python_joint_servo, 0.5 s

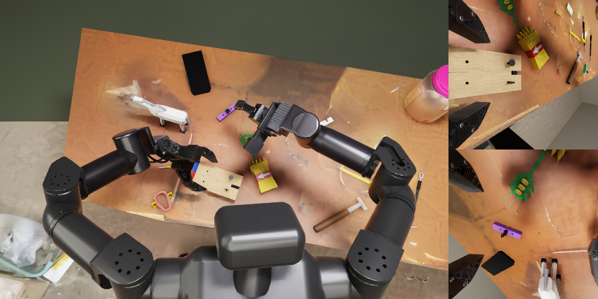R joints -65 -36 84 -89 38 1 46, 561 -39 106, 46 33 -82, 37 77 52, 103. L joints -65 53 -99 -91 29 -7 -50, 341 85 60, -24 -66 -71, -94 35 0, 99. Camera 13 58 1315, 32 -1 -95, -1 -100 1
right.servo_j([-1.136, -0.633, 1.471, -1.559, 0.658, 0.014, 0.795])
right.gripper.move(0.103)
left.servo_j([-1.136, 0.916, -1.730, -1.581, 0.503, -0.114, -0.879])
left.gripper.move(0.099)

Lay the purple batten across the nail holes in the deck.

right.servo_j([-1.382, -0.455, 1.859, -1.392, 1.139, -0.131, 0.441])
left.gripper.move(0.100)
